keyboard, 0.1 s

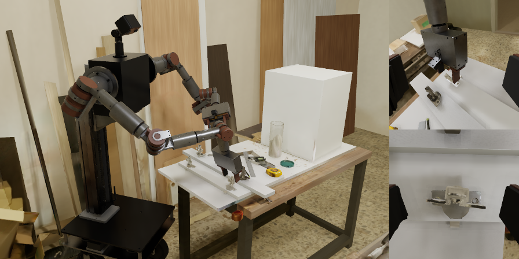R 175 806 1556, 24 95 20, 63 0 -78, 72. L 112 614 1734, -1 37 -93, -94 31 14, 71. Camera 887, 0 34 94, 100 0 0

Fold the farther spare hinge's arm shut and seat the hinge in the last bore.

R> r6
